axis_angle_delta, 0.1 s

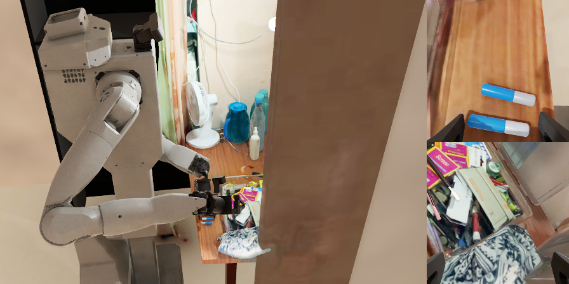R 379 -342 216, 66 48 -58, 74 -51 43, 88. L 301 -177 17, 1 -70 -71, -100 0 0, 61. Camera 144 -1528 1330, 11 82 -56, 99 -13 0

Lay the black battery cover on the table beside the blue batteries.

right position: 0.0 0.0 0.0; rotation: 0.57 0.60 -0.56 0.1; gripper: 8.9
left position: 0.1 0.6 1.9; rotation: -0.81 -0.53 -0.26 2.0; gripper: 6.1
